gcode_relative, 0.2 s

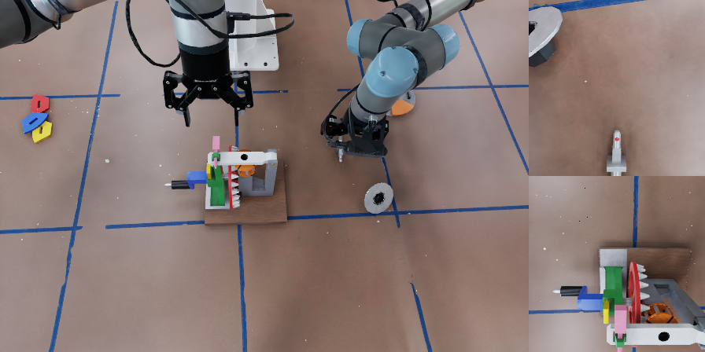R 499 -52 274, 26 -1 -97, 4 100 0, 86. L 429 269 72, -14 2 -99, -17 -99 0, 88. Camera 863 -5 804, -43 7 -90, 7 100 4

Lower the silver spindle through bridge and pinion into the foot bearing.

T1 G91 G1 X0.0 Y0.0 Z0.0 A0.0 B0.0 C0.0 S86.7
T2 G91 G1 X-3.9 Y0.9 Z-22.6 A0.0 B0.0 C0.0 S87.4
